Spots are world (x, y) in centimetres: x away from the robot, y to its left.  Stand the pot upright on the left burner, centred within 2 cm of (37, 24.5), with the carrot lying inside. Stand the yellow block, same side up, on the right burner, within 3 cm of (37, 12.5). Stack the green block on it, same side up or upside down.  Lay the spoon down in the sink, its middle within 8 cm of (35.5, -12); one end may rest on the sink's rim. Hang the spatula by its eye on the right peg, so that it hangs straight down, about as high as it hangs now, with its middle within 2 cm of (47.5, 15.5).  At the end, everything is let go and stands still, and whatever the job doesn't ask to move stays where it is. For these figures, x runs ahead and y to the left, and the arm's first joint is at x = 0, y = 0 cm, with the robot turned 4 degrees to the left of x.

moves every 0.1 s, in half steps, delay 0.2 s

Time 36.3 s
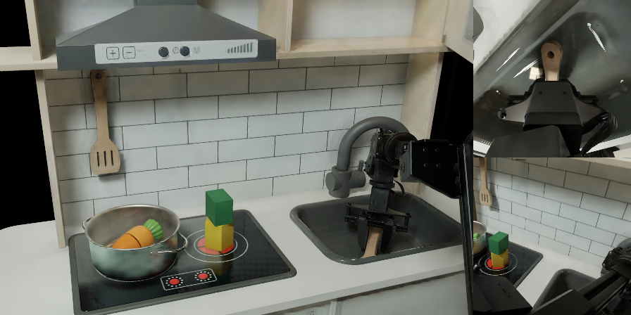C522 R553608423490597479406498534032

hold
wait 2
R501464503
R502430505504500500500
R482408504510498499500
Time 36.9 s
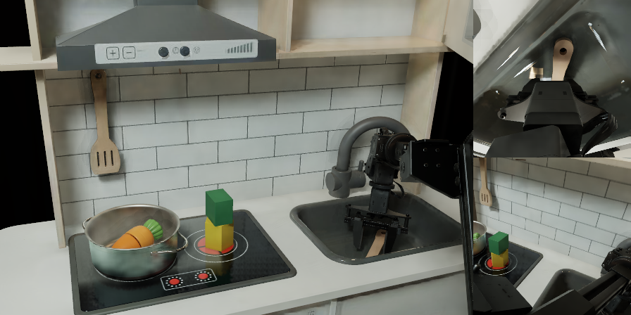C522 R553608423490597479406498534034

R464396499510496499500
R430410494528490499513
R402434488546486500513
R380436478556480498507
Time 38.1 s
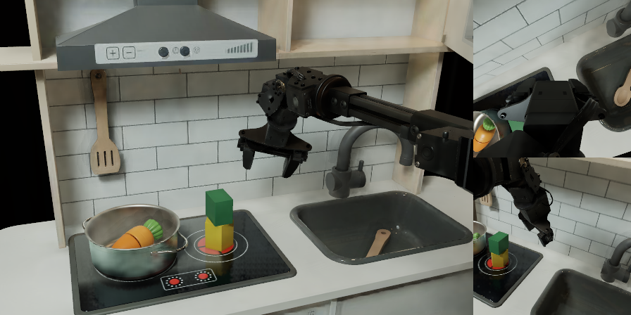C522 R504567418485579560402481500046

R357442470556474501500
R358448469555474500500
R363452467554476497500
R369456465553476499500
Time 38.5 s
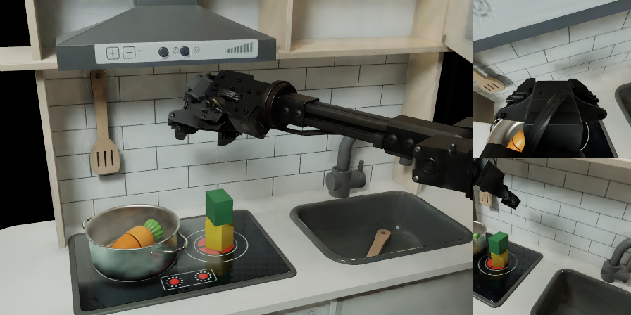C522 R482555414477552582403484482046

R373458465550478500500
R395472489539482496500
R413484510529486493500
R457502542512496495500
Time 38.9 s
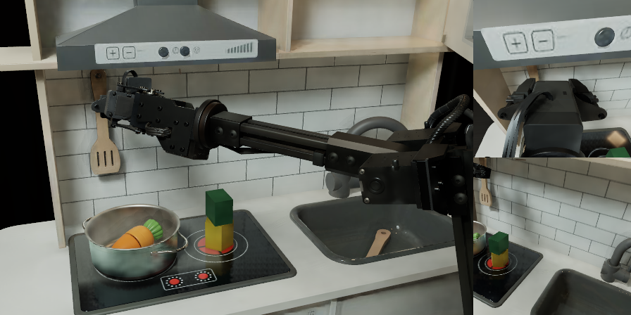C522 R457543409464517592407495464046

R486510563501504498500
R493514546
R501520537496504498500
R499512518
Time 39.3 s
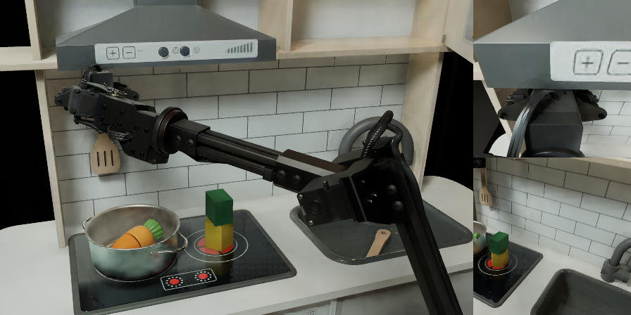C522 R450543416463511592407500462046

R494504503
hold
hold
R497500501500500500460
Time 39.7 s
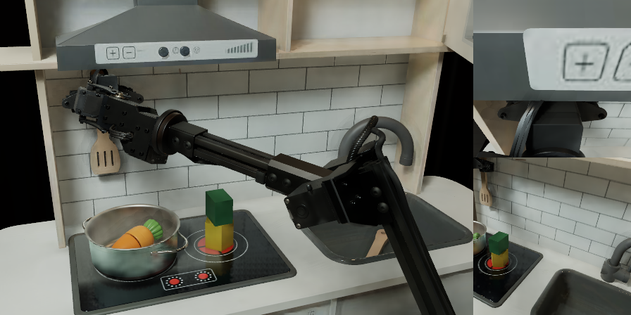C522 R450545418463513592407500463046

R498498499500500500460
R496500498500500500469
R498502499500500500483
R498502499500500500483
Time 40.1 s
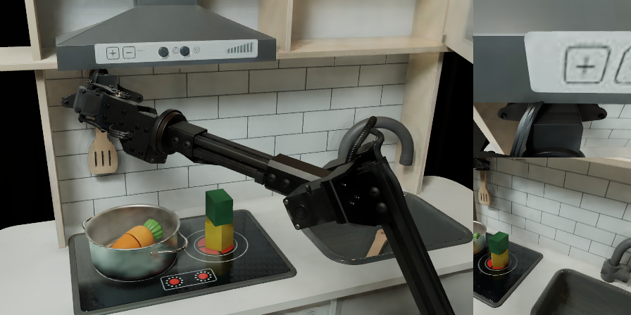C522 R449544419463513592407500463019

R500498500500500500483
R504496475
R508492447
R516490436
R521488436
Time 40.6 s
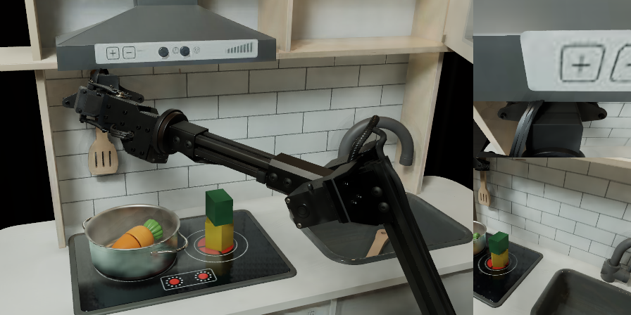C522 R451544416463514592407499463019

R550486470504500500490
R579482502505500503490
R611480526505504503490
R628480542505506503490
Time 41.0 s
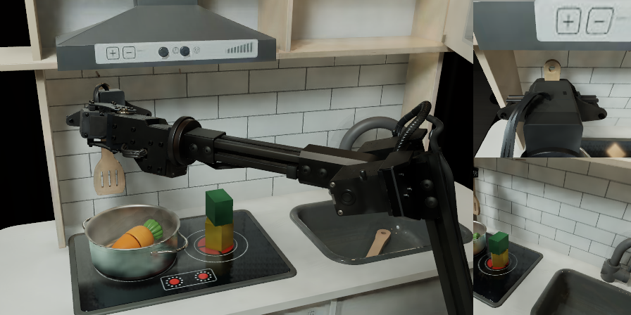C522 R455547408463516591407500462019

R618482543504506502490
R597484539504506502490
R549488540
R510492544
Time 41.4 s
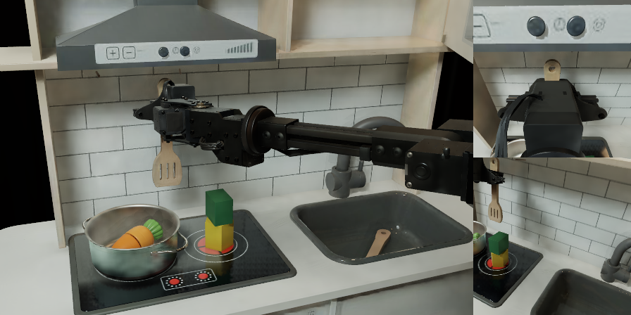C522 R477546416464515592407499463019

R496498537
R492504527
R497504514
R502500505
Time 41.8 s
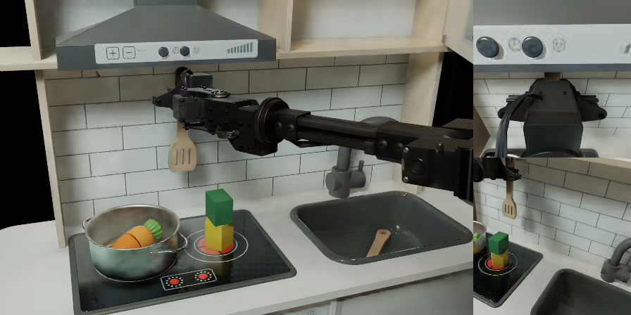C522 R478545422465512593407500464019

R504496502
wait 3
R504498502
hold
hold
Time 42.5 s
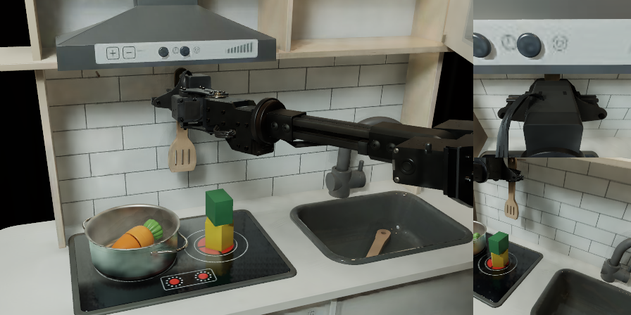C522 R478545423465513593407500464019

hold
hold
R500500504
R500496509
R499498506
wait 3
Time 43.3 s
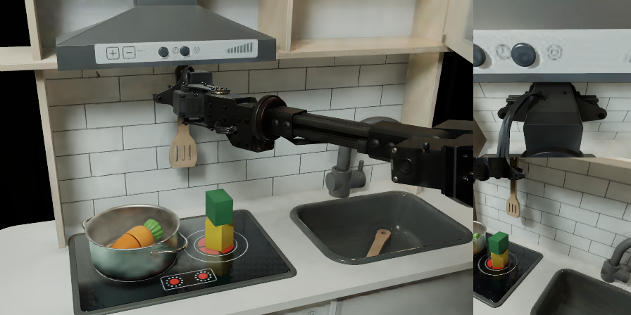C522 R478544424465512593407500464019

hold
hold
hold
hold
hold
